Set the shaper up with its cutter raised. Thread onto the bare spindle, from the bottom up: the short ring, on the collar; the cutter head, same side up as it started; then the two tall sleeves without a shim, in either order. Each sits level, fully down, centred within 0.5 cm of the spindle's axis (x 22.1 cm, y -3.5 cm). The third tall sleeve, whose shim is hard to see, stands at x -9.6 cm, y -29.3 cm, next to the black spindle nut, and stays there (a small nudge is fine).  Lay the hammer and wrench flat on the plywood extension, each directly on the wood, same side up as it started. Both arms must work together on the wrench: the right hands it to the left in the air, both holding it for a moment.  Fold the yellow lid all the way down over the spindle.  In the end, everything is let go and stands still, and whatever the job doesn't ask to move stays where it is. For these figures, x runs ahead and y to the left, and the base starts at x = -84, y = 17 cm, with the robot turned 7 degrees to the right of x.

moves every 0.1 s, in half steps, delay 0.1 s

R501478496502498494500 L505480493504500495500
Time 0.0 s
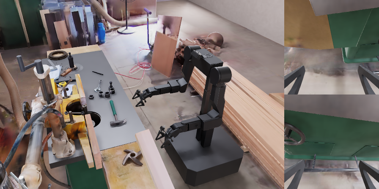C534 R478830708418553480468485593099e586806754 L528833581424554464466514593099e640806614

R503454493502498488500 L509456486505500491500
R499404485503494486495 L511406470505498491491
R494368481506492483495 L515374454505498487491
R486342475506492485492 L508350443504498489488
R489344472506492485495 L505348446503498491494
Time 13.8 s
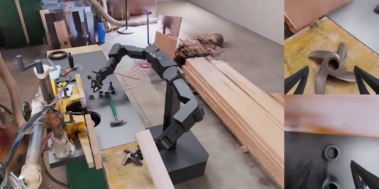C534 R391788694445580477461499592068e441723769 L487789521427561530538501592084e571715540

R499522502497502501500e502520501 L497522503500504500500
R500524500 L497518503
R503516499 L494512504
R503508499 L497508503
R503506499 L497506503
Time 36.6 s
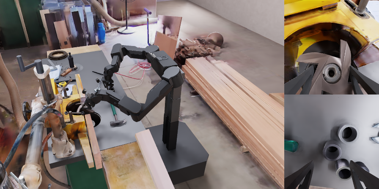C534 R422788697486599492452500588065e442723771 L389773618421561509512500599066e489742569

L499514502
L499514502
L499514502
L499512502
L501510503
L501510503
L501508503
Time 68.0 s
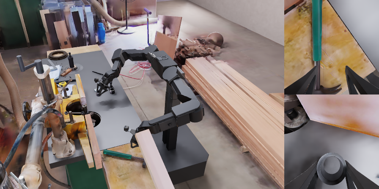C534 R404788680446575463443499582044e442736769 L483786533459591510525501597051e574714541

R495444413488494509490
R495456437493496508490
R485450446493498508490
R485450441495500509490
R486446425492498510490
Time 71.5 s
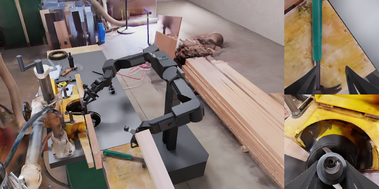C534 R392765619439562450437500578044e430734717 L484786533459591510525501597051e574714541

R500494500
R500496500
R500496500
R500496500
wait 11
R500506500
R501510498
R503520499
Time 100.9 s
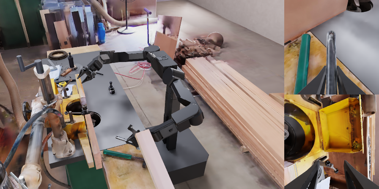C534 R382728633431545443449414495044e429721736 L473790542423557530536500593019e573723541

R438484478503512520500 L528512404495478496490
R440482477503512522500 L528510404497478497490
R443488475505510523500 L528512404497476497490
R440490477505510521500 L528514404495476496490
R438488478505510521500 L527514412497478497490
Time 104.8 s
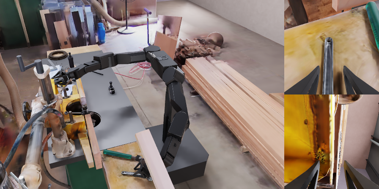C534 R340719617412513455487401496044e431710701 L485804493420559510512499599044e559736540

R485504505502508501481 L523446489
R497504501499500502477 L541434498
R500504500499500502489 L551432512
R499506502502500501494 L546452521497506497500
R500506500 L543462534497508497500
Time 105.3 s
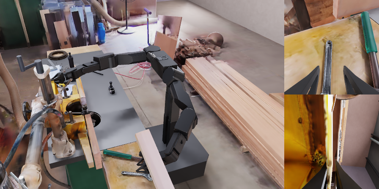C534 R338719617411513457488401497012e433708695 L493793494419559508510500600044e569728540

R500504500 L537466539
R500506500 L553478549498508493500
L531478526497504497500
R501502498500500500488 L524490528500504494500
R500502500500500500488 L521490529
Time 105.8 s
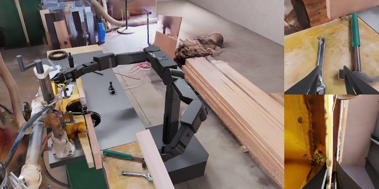C534 R338719617410513457488401496009e433708695 L499787499418557508510501600044e577716542

L531488526498504495500
L528484516498502495500
L521488518499504496500
L517492517
L518492515
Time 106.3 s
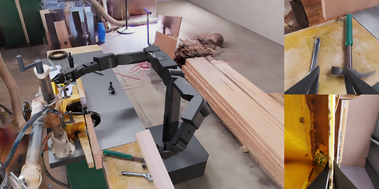C534 R338720617410513457488401496005e433709695 L503785504418556509511500599044e578709542

L519490511
L519488513
L514492509
L511494506
L508494503
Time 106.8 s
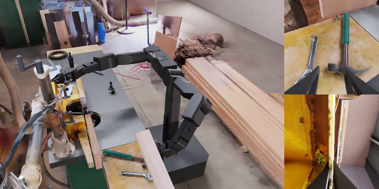C534 R338720617410513457488401496005e433709695 L505785506418557509512501599044e579705543

L506494502
L508494503
L508494503
L506496500
L503498499
hold
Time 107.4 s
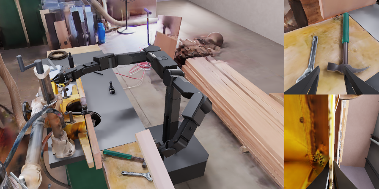C534 R338720617410513457488401496005e433709696 L506784506419558509512501599044e579704543

R509498503496500505495
R519498507494500511495
R534494512493498519496
R547492511491496524496
R561494514490494528496
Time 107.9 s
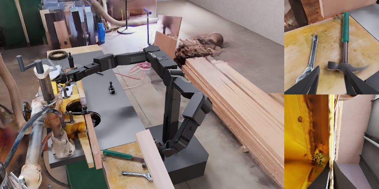C534 R343719619409499459501400500005e430715703 L506784506419558509511501599044e579704543

R569498516489494530496
R572504518490494528496
R572510518490496526496
R570514519492496523496
R568518518491496520496
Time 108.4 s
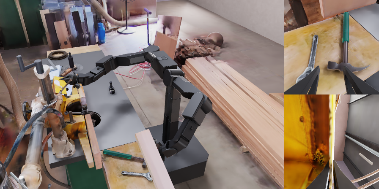C534 R356719623412474460525404508006e428724714 L506784506419558509511501599044e579704543

R564520517492496516495
R560524516493496512494
R555526514498496506493
R551526512
R547522511500496494511e504526531
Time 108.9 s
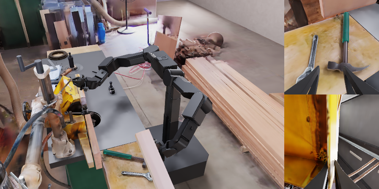C534 R369724628417461461537408512010e429731721 L506784506419558509511501599044e579704543

R545520510501496492510e504522531
R543514509501496485528
R540506506504496482523
R539498504503494480532
R536494500503494480522
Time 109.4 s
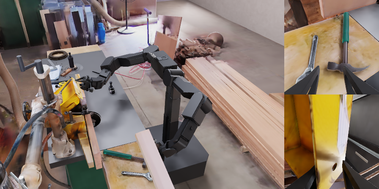C534 R377733632412477459523403506048e429733728 L506784506419558509512501599044e579704543

R530482500502496482532
R523476502500496481522
R521472501499496485531
R519464500498498489520
R519476500495498490510
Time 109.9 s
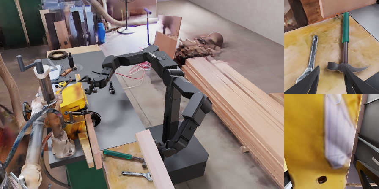C534 R381741633409498458503400497095e429733731 L506784506419558509512501599044e579704543

R520488499495496492500
R520504497497496490500
R518522496498496489500
R517526493497496490500e506530502
R513524492496496492500e506530500
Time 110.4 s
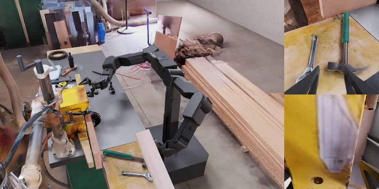C534 R383750634409510459492401494101e430735732 L506784506419558509512501599044e579704543

R510514491493498495500
R503504491493498502500
R502500490492498505500
R502518490
R502530490
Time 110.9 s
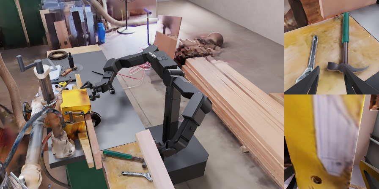C534 R384757634410511458490401496101e431741733 L506784506419558509512501599044e579704543

R499536491
R518528498
R537516505
R561502509
R579496516
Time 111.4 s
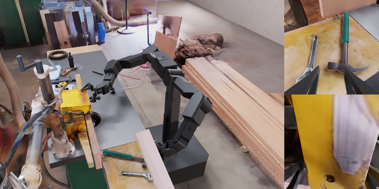C534 R388761636409510460491400497101e432744734 L506784506419558509512501599044e579704543

R565500513501494498500
R562496516501488498500
R558488521501486498500e509508539
R554488528501488498500e512508545
R535490515496494499500
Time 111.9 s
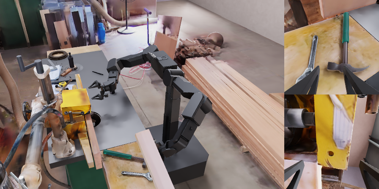C534 R400760642412512455490401494101e433744741 L506784506419558509512501599044e579704543

R529484508496492501500
R528484510498492499500
R526484518
R524486511498494499500
R522486504496494499500
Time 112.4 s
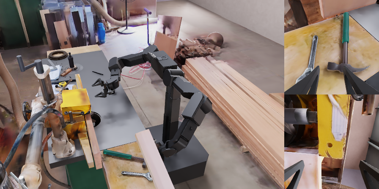C534 R405758645413511452491401494101e435744746 L506784506419558509512501599044e579704543

R519488507498494499500
R519490507
R518490509
R518490504498496499500
R514492503
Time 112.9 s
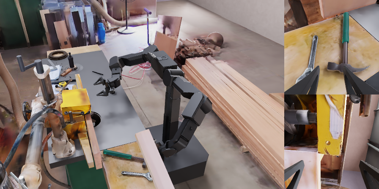C534 R408756647414510449491401494101e435744749 L506784506419558509512501599044e579704543

R508494501
R507496498
R507496498
R507496498
R505496498
R504498499
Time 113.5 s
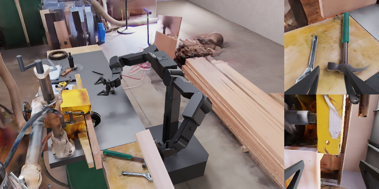C534 R409756647415510449491401494101e435743750 L506784506419558509512501599044e579704543

R503496499
hold
hold
hold
hold
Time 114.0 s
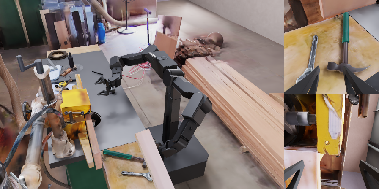C534 R409755647415510448491401494101e435743750 L506784506419558509512501599044e579704543

hold
hold
hold
hold
hold
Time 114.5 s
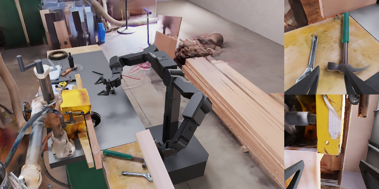C534 R409755647415510448491401494101e435743750 L506784506419558509512501599044e579704543

hold
hold
hold
hold
hold
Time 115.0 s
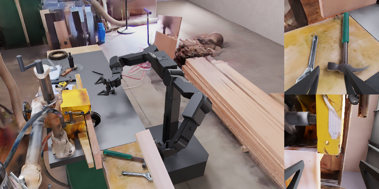C534 R409755647415510448491401494101e435743750 L506784506419558509512501599044e579704543

done
